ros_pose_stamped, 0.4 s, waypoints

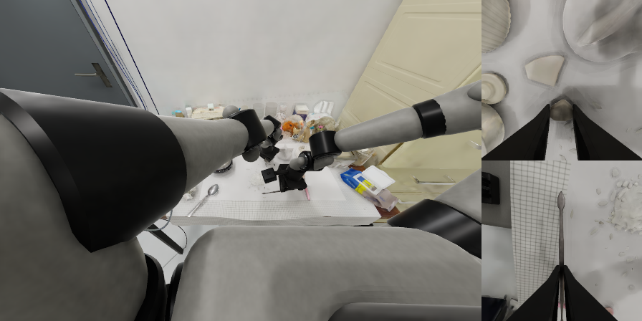R 365 -104 74, -2 15 -99, 99 16 1, 5. L 586 -79 16, 20 -19 -96, -67 -74 1, 27. Base. Camera 61 59 548, 69 0 -72, 1 -100 0
right_pose: {position: {x: 0.3650, y: -0.1042, z: 0.0743}, orientation: {x: -0.645, y: -0.760, z: -0.052, w: 0.057}}
right_gripper: {position: 0.0053}
left_pose: {position: {x: 0.5864, y: -0.0793, z: 0.0165}, orientation: {x: 0.925, y: -0.354, z: 0.127, w: 0.052}}
left_gripper: {position: 0.0266}
base: {forward: 0.0000, left: 0.0000, turn_left: 0.000}

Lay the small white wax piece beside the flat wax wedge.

right_pose: {position: {x: 0.3649, y: -0.1039, z: 0.0743}, orientation: {x: -0.645, y: -0.760, z: -0.053, w: 0.057}}
right_gripper: {position: 0.0000}
left_pose: {position: {x: 0.5899, y: -0.0774, z: 0.0165}, orientation: {x: 0.923, y: -0.357, z: 0.133, w: 0.050}}
left_gripper: {position: 0.0373}
base: {forward: 0.0002, left: -0.0002, turn_left: 0.000}
